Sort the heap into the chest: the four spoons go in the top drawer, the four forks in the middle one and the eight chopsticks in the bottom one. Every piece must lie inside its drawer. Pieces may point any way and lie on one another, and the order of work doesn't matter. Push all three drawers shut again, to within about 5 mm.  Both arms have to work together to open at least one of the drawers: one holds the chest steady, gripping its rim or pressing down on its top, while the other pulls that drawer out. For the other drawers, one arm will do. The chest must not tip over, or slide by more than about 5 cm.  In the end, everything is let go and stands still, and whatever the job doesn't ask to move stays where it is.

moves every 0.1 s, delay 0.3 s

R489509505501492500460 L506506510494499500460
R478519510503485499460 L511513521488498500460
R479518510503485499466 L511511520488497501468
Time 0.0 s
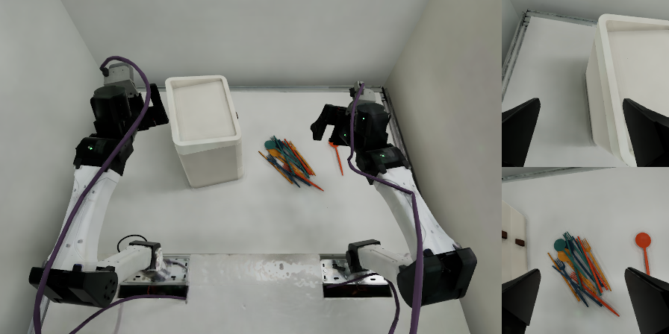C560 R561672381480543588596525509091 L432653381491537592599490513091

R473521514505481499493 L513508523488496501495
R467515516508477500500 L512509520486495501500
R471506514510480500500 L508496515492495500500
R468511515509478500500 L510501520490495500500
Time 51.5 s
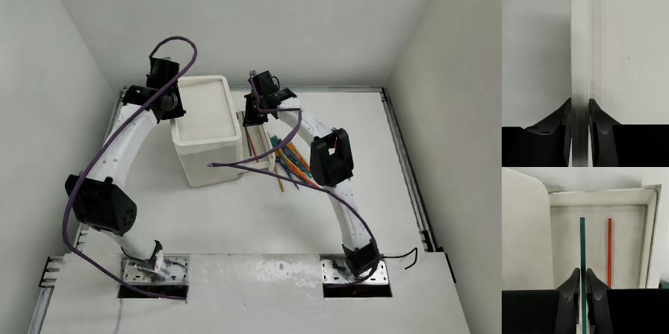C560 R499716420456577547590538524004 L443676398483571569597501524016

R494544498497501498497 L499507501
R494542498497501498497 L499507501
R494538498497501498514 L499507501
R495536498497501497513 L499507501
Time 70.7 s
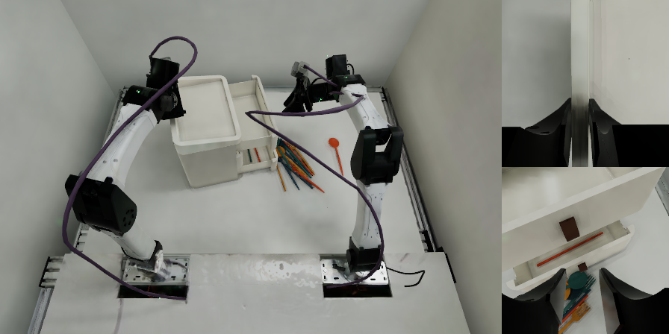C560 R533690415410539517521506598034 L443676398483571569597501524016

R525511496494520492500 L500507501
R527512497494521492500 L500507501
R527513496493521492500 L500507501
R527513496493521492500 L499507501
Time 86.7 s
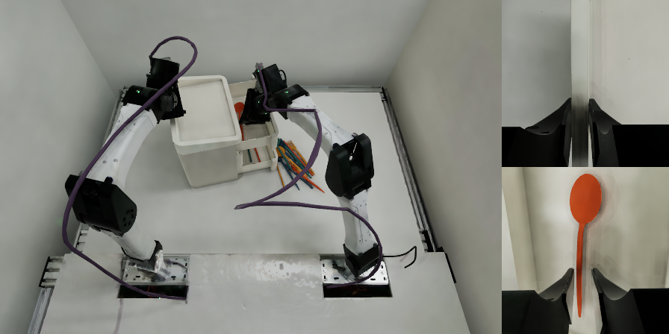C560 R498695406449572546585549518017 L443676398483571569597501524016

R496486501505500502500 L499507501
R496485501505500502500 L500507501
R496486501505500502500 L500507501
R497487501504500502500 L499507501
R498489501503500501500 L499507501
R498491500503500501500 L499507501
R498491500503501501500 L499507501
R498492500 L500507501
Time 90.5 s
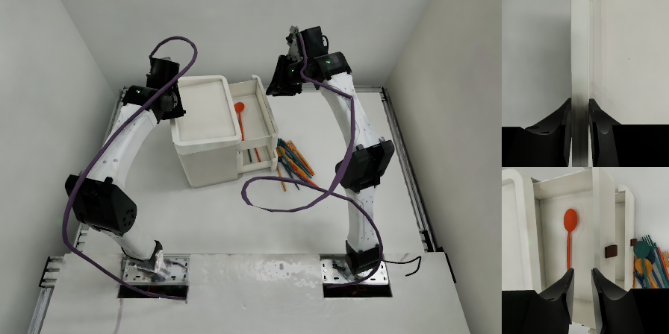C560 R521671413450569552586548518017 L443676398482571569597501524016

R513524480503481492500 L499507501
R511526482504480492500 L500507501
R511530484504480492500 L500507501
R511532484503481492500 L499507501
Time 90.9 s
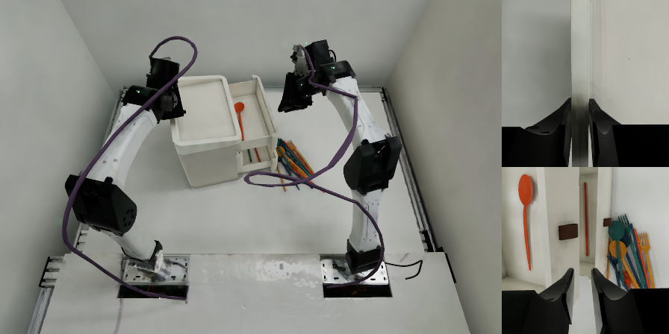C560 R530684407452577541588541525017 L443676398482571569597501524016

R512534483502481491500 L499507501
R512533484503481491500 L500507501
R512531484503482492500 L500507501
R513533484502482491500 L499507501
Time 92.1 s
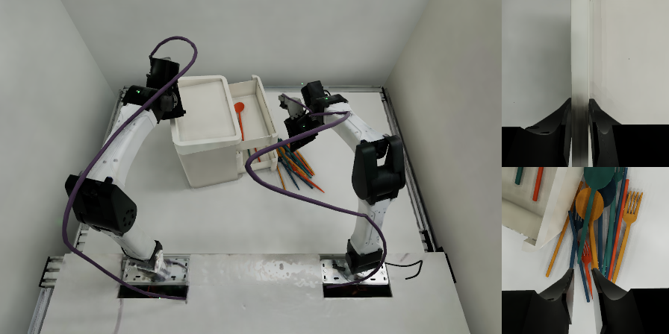C560 R541715390460589521577520560017 L443676398482571569597501524016

R500517499501496499500 L500507501
R500516499500497499500 L500507501
R500515498499497499500 L499507501
R500515498499497499500 L500507501
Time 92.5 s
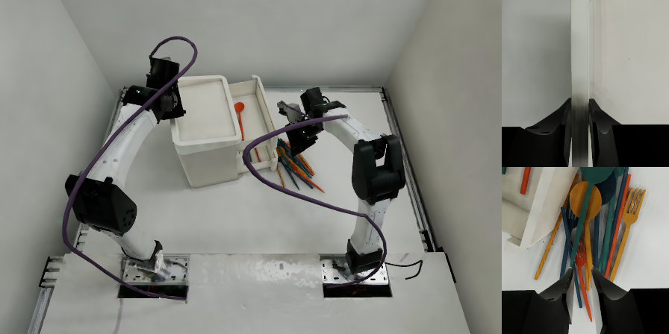C560 R542720390462590521575517563017 L443676398482571569597501524016

R500517497498497499500 L500507501
R500518496498497499500 L500507501
R500516495497497499500 L499507501
R500514495497497499500 L500507501
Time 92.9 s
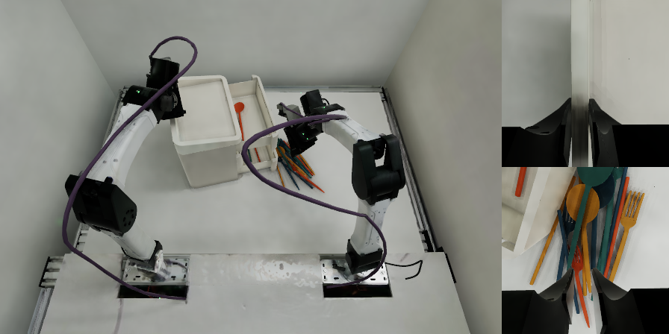C560 R542722391461589523575516564017 L443676398482571569597501524016

R500513495497497499500 L499507501
R500513495497497499500 L499507501
R500513494496497499500 L500507501
R500512494496498499500 L500507501
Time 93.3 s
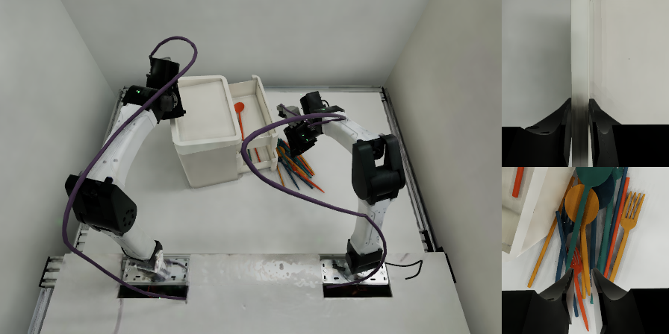C560 R542723391461589523575516564017 L443676398482571569597501524016

R500512494496498499500 L499507501
R500512494496498499500 L499507501
R500512494496498499500 L500507501
R500512494496498499500 L500507501
R500512494496498499500 L499507501
R500512494496498499500 L499507501
R501511494496498499500 L500507501
R501510495496498499500 L500507501
R501507496497499500500 L499507501
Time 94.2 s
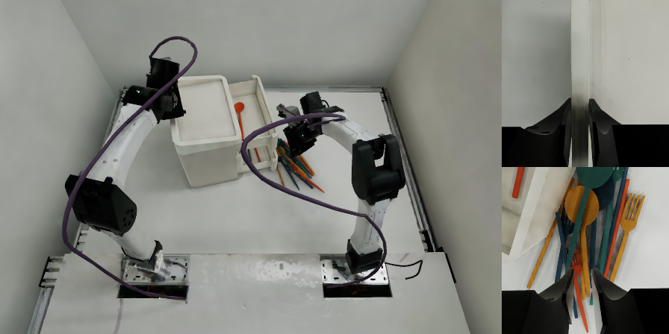C560 R542723391461589524575515565017 L443676398482571569597501524016

R500503496 L499507501
R500501496 L500507501
R500501497 L500507501
R500501497 L500507501
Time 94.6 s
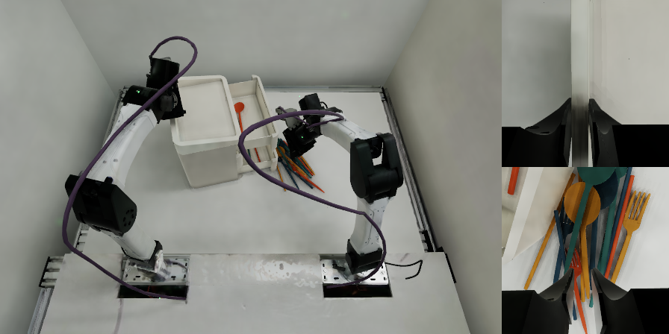C560 R542725390462590522574516565017 L443676398482571569597501524016

R500501497 L499507501
R500501497 L499507501
R500501497 L500507501
R500501497 L500507501
R500501497 L499507501
R500501497 L499507501
R499503495 L500507501
R498506494499501500500 L499507501
R498507494 L500507501
R497506497 L500507501
R496503504503501501500 L500507501
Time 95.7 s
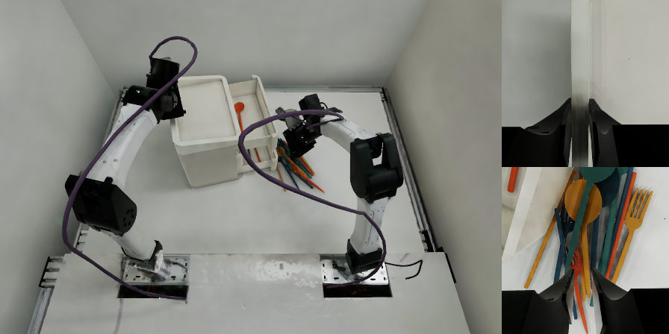C560 R542726389462590520574516565017 L443676398482571569597501524016

R496503507503502501500 L499507501
R497501508503502501500 L499507501
R497500507503502501500 L500507501
R497500505502501501500 L500507501
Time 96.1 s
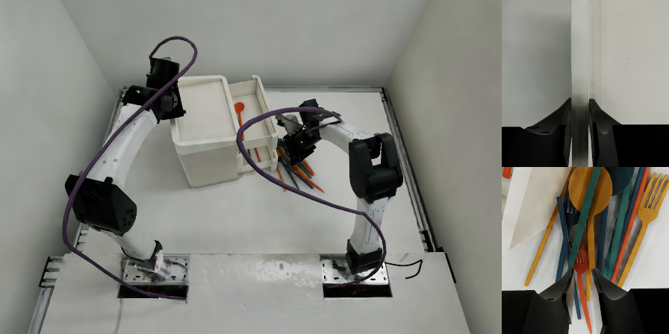C560 R542729386463591518574518565017 L443676398482571569597501524016

R497500505 L500507501
R497500505 L499507501
R497500505 L500507501
R497499505 L499507501
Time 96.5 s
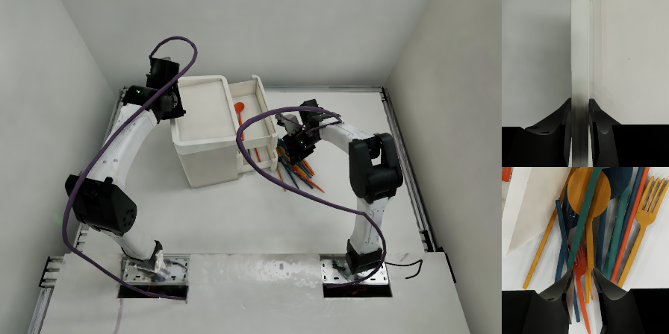C560 R542730387462591519574517565017 L443676398482571569597501524016

R497499505 L500507501
R497499505 L499507501
R497499505 L500507501
R497499505 L500507501
R497499505 L499507501
R497499505 L500507501
R498499503 L499507501
R499499502 L500507501
R499499502 L499507501
L500507501
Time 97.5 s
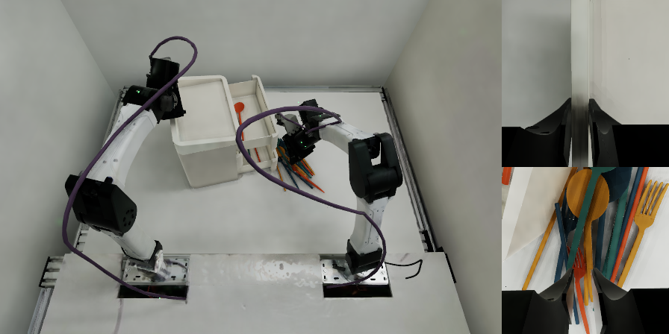C560 R542730388462590519574517566017 L443676398482571569597501524016

L500507501
L500507501
L499507501
L499507501
L500507501
L500507501
L499507501
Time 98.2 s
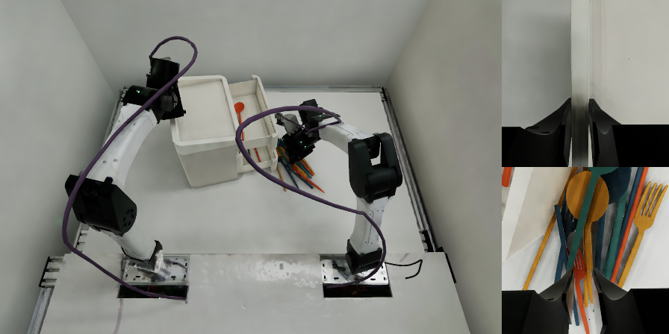C560 R542730388462590520574517565017 L443676398482571569597501524016

L499507501
L500507501
R501501502 L500507501
R502503502 L500507501
R501506502 L500507501
R502508502 L500507501
R502508501 L499507501
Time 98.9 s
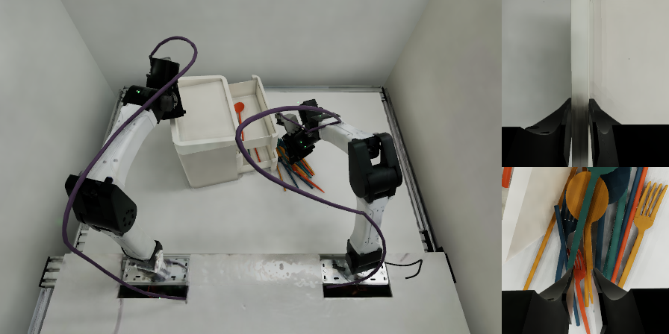C560 R542730388462590520574517565017 L443676398482571569597501524016

R502510499 L500507501
R503511498 L500507501
R503511497 L499507501
R503513496 L500507501
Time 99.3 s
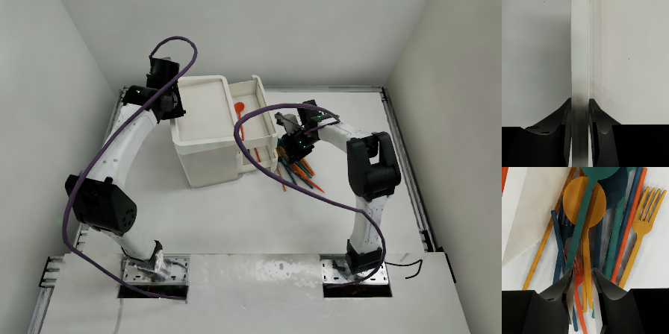C560 R541732389462590521574517565017 L443676398482571569597501524016

R503513497 L500507501
R503512497 L500507501
R503512497 L500507501
R503513497 L500507501
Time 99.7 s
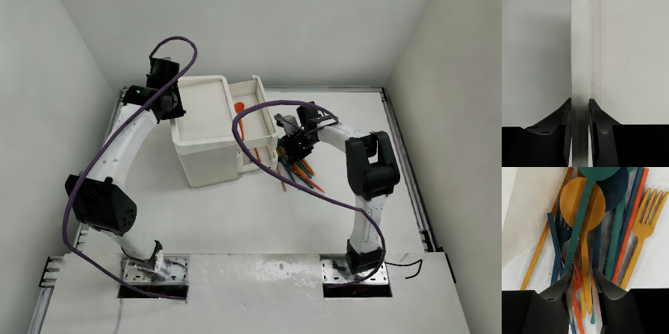C560 R541734389461590521574517565017 L443676398482571569597501524016

R504513496 L499507501
R500500500500500500500 L499507501
R500500500 L500507501
L500507501
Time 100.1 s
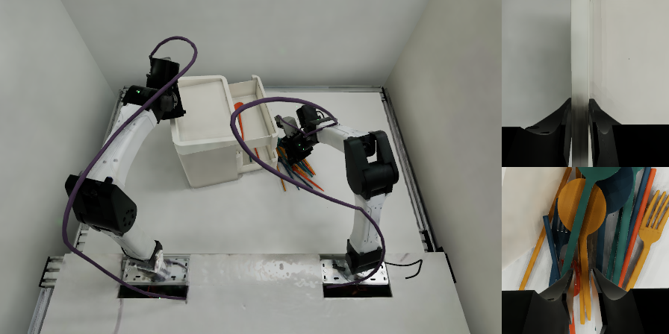C560 R541736390461590521574517565017 L443676398482571569597501524016

L500507501
L500507501
R501501500 L500507501
R501501500500500500484 L499507501
R501501500500500500484 L499507501
R502502500500500499490 L500507501
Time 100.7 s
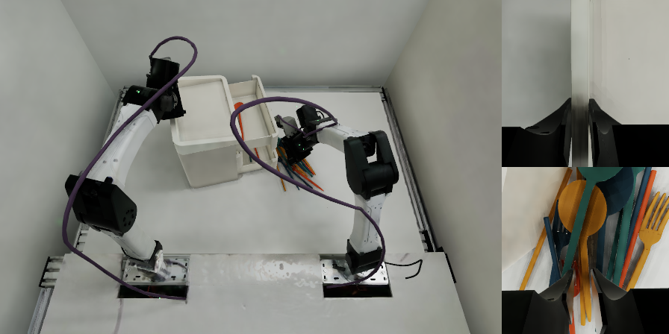C560 R541736390461589521574517565017 L443676398482571569597501524016

R502502499500500499495 L500507501
R503502499500500499495 L500507501
R503502499500500499495 L499507501
R504490500 L500507501
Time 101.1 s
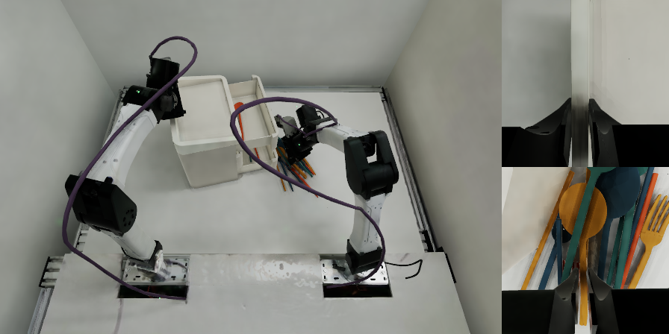C560 R540735390460589522574517565006 L443676398482571569597501524016

R506478500 L500507501
R508467501 L500507501
R509457502 L499507501
R511450502 L500507501
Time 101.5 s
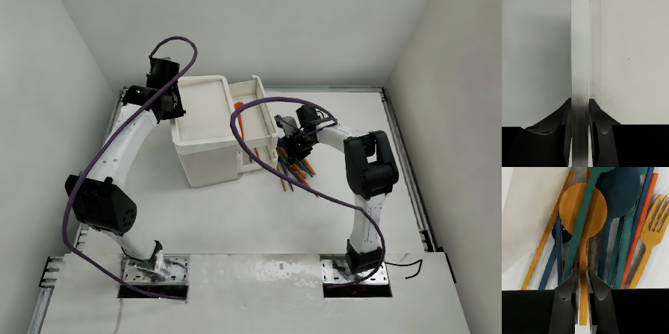C560 R540735390460589521574518565006 L443676398482571569597501524016

R512445501 L500507501
R512454500 L499507501
R510466499 L499507501
R508479496 L500507501
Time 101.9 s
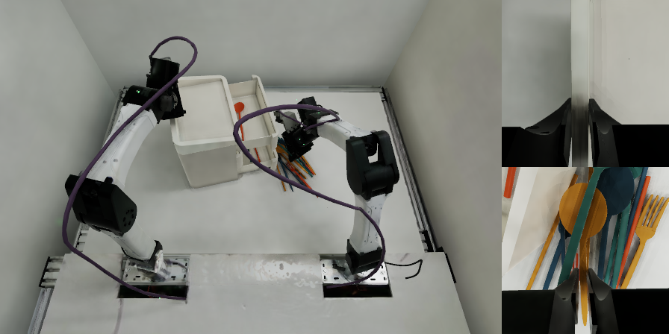C560 R541728390461590519574519565006 L443676398482571569597501524016

R506485496 L499507501
R505484498 L500507501
R505484500503499500495 L500507501
R505484500503499500495 L500507501
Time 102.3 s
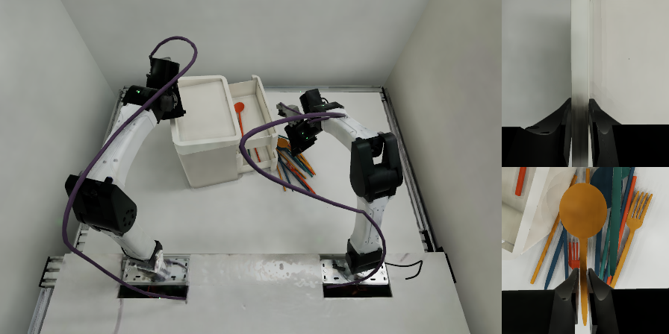C560 R542722391461590519575518564006 L443676398482571569597501524016

R505484501503499500495 L500507501
R505484501504499500495 L500507501
R505484502504499500495 L500507501
R504484502504499500495 L500507501
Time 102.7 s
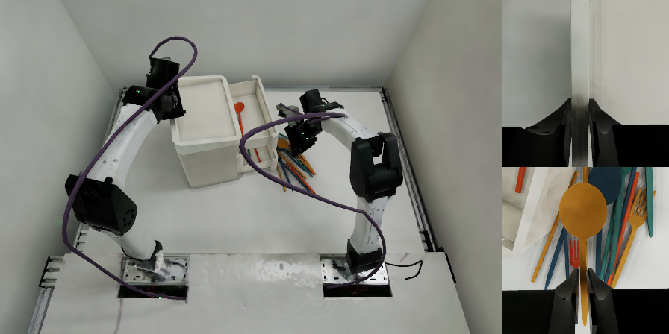C560 R542722390461590518575519564006 L443676398482571569597501524016

R504484502504499500495 L500507501
R504484502504499500495 L499507501
R505484502504499500495 L500507501
R505484503504499500495 L500507501
R504484502504499500495 L499507501
R504484503504499501495 L500507501
R504485503504499501495 L500507501
R504485503504499501495 L500507501
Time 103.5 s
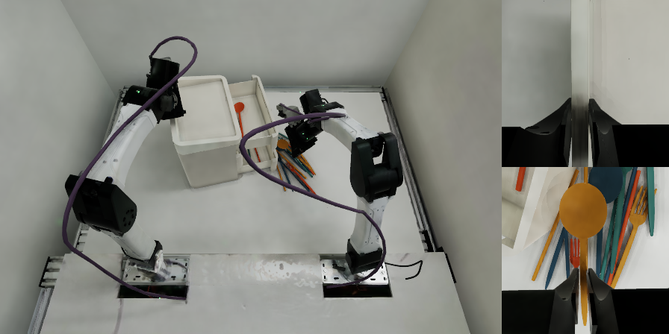C560 R542722390461590518575519564006 L443676398482571569597501524016

R504485503504499501495 L499507501
R503485503504499501495 L499507501
R503485503504499501495 L500507501
R502486502504499501495 L500507501
R502489502503499500495 L499507501
R502491501 L499507501
R502492501 L500507501
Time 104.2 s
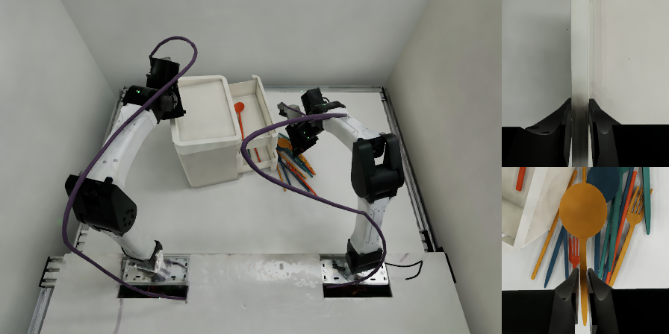C560 R543721390461590519575518564006 L443676398482571569597501524016

R502492501 L500507501
R495474510502505506495 L499507501
R488457518501511511495 L499507501
R482441526501516516495 L500507501
R478438527498519519495 L500507501
R478444521494521520495 L500507501
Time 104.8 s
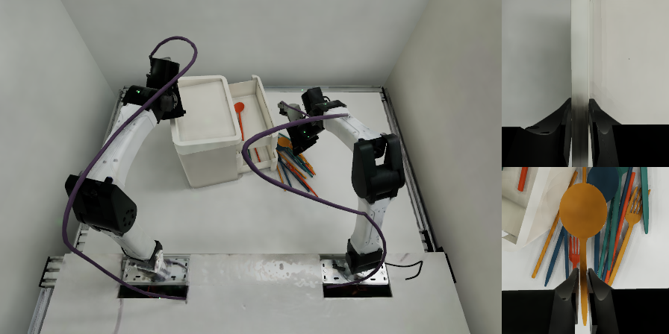C560 R542718391461590521575518564006 L443676398482571569597501524016

R477451518491521520495 L500507501
R477459518488521520495 L499507501
R477464519487521520495 L499507501
R474464520487522521495 L500507501
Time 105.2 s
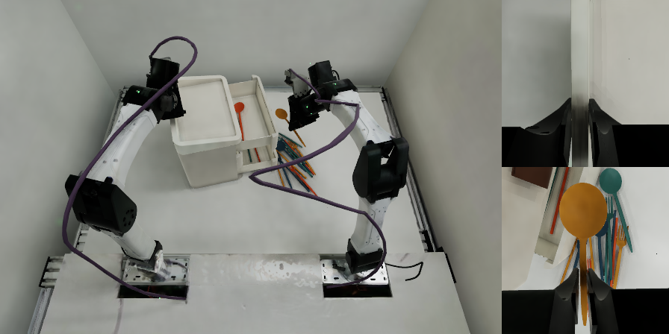C560 R537695402450579535580526554006 L443676398482571569597501524016

R472463520487522521495 L500507501
R464473514489518517495 L499507501
R457485508490514514495 L499507501
R453499500489510510495 L500507501
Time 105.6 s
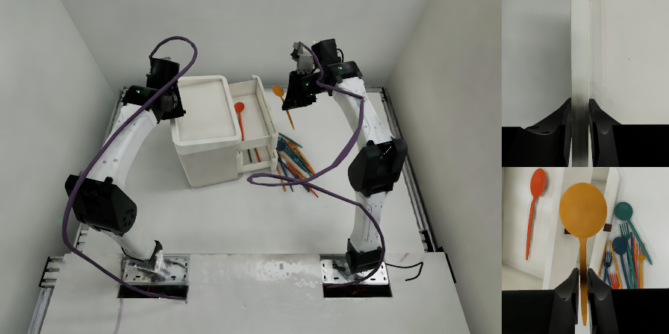C560 R531678409444570543582543537006 L443676398482571569597501524016

R450511496490507506495 L500507501
R452516498493506503495 L500507501
R459520499495506500495 L499507501
R461528502497506500495 L499507501
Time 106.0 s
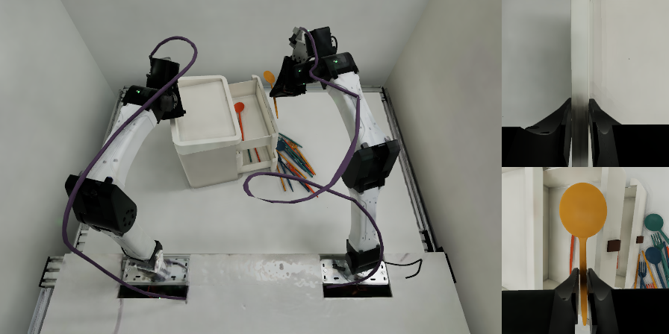C560 R519668411439564547579556526006 L443676398482571569597501524016

R463538505498506499495 L500507501
R471541508498505499495 L500507501
R477535507501505500495 L500507501
R481524510504505502495 L500507501
